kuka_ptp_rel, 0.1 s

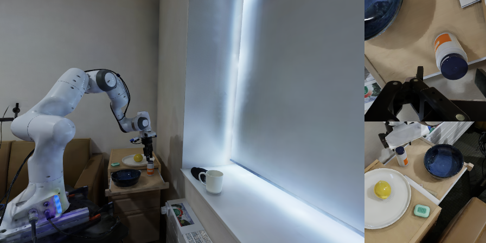R joints 19 38 -7 -104 -8 143 77, 648 109 124, 6 -15 -99, 86 51 -3, 73. Camera -225 -830 568, 79 59 -13, 60 -80 2

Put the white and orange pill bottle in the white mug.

PTP_REL {A1 0.05, A2 0.28, A3 -0.04, A4 0.05, A5 -0.15, A6 0.30, A7 0.06}
GRIP(72.1)
